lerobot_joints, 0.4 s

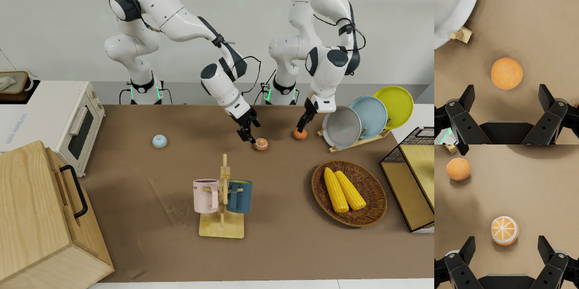R joints 24 19 28 -120 37 170 -55, 438 166 84, 18 58 -79, 94 -33 -2, 87. L joints -5 -23 2 -153 1 130 -49, 385 384 78, 0 0 -100, 74 -67 0, 88. Camera 1072 -31 892, -59 3 -81, 2 100 2
{"right_j1.pos": 24.5, "right_j2.pos": 18.7, "right_j3.pos": 27.5, "right_j4.pos": -120.4, "right_j5.pos": 36.6, "right_j6.pos": 170.3, "right_j7.pos": -55.0, "right_grip.pos": 100, "left_j1.pos": -5.5, "left_j2.pos": -23.5, "left_j3.pos": 1.8, "left_j4.pos": -153.1, "left_j5.pos": 0.8, "left_j6.pos": 129.6, "left_j7.pos": -49.3, "left_grip.pos": 100}

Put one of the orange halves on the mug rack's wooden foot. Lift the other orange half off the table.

{"right_j1.pos": 23.7, "right_j2.pos": 22.1, "right_j3.pos": 30.0, "right_j4.pos": -117.9, "right_j5.pos": 37.7, "right_j6.pos": 172.9, "right_j7.pos": -58.7, "right_grip.pos": 100, "left_j1.pos": -5.5, "left_j2.pos": -23.5, "left_j3.pos": 1.8, "left_j4.pos": -153.1, "left_j5.pos": 0.8, "left_j6.pos": 129.6, "left_j7.pos": -49.3, "left_grip.pos": 100}
